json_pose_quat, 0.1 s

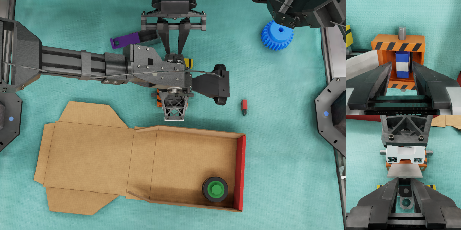R 151 -9 77, -79 -1 -61, 0 100 -1, 15. L 65 -9 29, 14 -2 -99, -99 0 -14, 29. Camera -160 13 786, 22 -2 -98, -1 -100 2
{"right": {"position": [0.151, -0.009, 0.077], "rotation": [0.440, -0.001, -0.898, 0.005], "gripper": 0.015}, "left": {"position": [0.065, -0.009, 0.029], "rotation": [0.044, -0.704, 0.707, -0.057], "gripper": 0.029}}

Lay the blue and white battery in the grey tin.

{"right": {"gripper": 0.000}, "left": {"position": [0.064, -0.009, 0.027], "rotation": [0.043, -0.705, 0.705, -0.057], "gripper": 0.028}}
